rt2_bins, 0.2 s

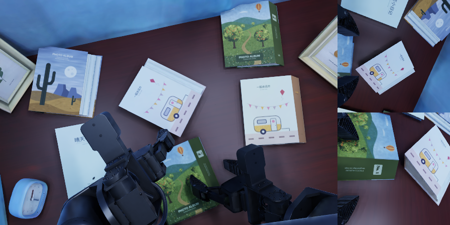R 165 -55 25, 47 37 -80, 17 -93 -34, 95. L 248 73 178, 40 -14 -91, 25 -93 26, 71. Camera 166 45 950, 18 -4 -98, -24 -97 0

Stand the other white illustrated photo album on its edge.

0 129 127 126 103 121 129 26 140 128 122 121 113 153 92
